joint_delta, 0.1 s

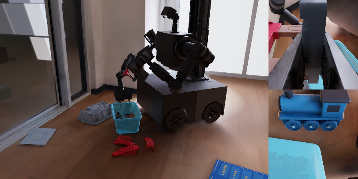R joints 138 -64 1 68 94 -42 -68, 350 -200 60, -4 53 -84, -100 -10 -1, 81. L joints -128 -78 129 -103 -82 84 85, 349 80 436, -22 -81 -55, -64 54 -54, 11. Camera 944 1683 950, -32 -88 -34, -94 34 0

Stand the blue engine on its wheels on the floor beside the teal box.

R488501521474540493446499 L500500500500500500500489
